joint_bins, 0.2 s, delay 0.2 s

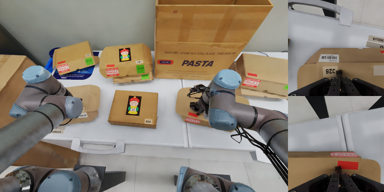R joints 77 -101 138 -128 -90 -2, 363 -255 90, 3 -1 -100, 19 98 0, 0. L joints 88 -98 135 -128 -89 -12, 362 425 92, 3 1 -100, -18 98 0, 0. Camera 79 -4 750, 49 6 -87, 6 -100 -4

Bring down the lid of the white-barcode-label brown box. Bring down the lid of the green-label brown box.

128 121 132 131 128 128 0 127 122 132 130 128 127 0
